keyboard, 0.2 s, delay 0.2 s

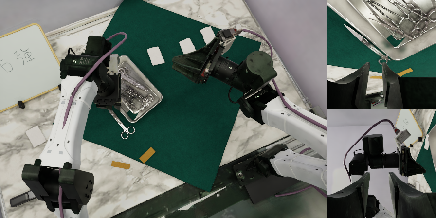R 40 525 249, -87 2 48, 1 100 -1, 34. L -161 686 171, 6 100 5, 100 -6 4, 24. Camera 774, 0 97 22, 100 0 0

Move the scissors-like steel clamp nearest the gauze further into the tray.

L> a2 f2 s5 k1 q8 l1
